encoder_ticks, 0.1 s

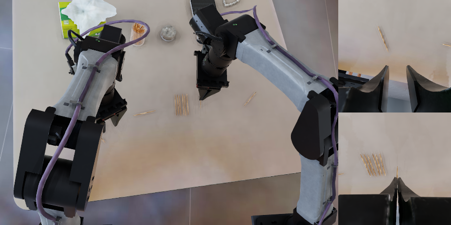R joints 29 129 109 -68 0 34, 352 -60 48, 3 2 -100, -9 -100 -2, 1. L joints -14 104 74 -64 0 -44, 268 187 58, -7 2 -100, 50 -87 -5, 28. Camera 0 203 859, 34 -19 -92, -7 -98 18
2381,3511,3285,1272,2050,2438,1,1888,3231,2888,1319,2049,1544,28

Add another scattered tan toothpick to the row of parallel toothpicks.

2406,3549,3342,1230,2049,2437,0,1931,3188,2811,1395,2047,1530,28
